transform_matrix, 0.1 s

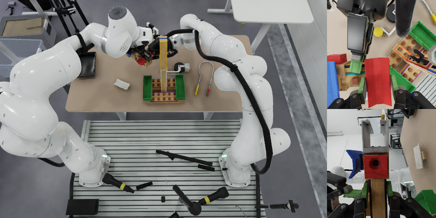R 525 114 182, -49 87 0, 0 0 -100, 32. L 474 103 226, 18 -20 -96, -70 -71 1, 44. Camera -192 -1 1043, 41 1 -91, 0 -100 -1
right matrix: 0.869 -0.001 -0.495 0.525 0.495 -0.005 0.869 0.114 -0.003 -1.000 -0.004 0.182; gripper: 0.032
left matrix: 0.688 -0.703 0.183 0.474 -0.674 -0.711 -0.200 0.103 0.271 0.014 -0.962 0.226; gripper: 0.044

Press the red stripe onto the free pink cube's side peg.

right matrix: 0.868 -0.006 -0.497 0.525 0.497 0.000 0.868 0.115 -0.005 -1.000 0.003 0.187; gripper: 0.001
left matrix: 0.690 -0.703 0.174 0.473 -0.675 -0.711 -0.198 0.102 0.263 0.019 -0.965 0.229; gripper: 0.004
